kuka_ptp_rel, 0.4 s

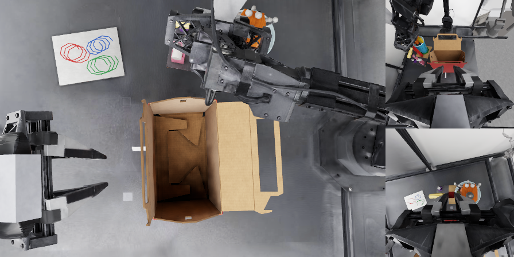R joints -13 8 -9 -35 90 87, 214 -98 261, 54 -12 -83, -18 -98 2, 16. L joints -9 -24 11 11 54 -13, -26 81 377, 4 -76 -65, -100 -4 0, 29. Camera 1 -9 867, 6 -7 -100, -2 -100 7

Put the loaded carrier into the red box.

R: PTP_REL {A1 0.00, A2 0.02, A3 0.09, A4 -0.08, A5 -0.03, A6 0.11}
R: GRIP(0.0)
L: GRIP(29.9)
